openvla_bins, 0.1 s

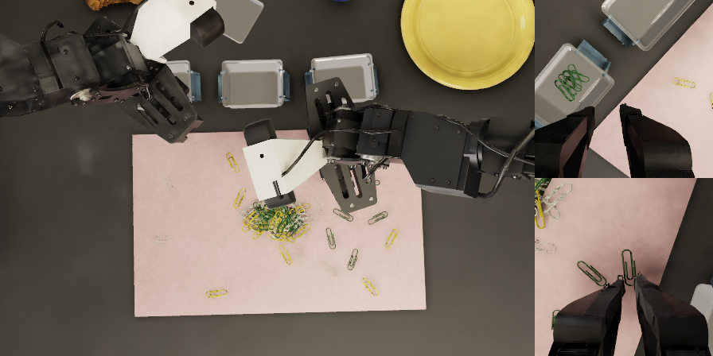R 69 -36 824, -19 2 98, -30 -95 -3, 8. L -111 -102 755, 26 -5 96, 69 71 -15, 17. Camera 862, -2 -7 -100

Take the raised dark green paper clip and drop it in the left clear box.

127 129 122 128 121 131 14 134 133 121 133 135 140 72
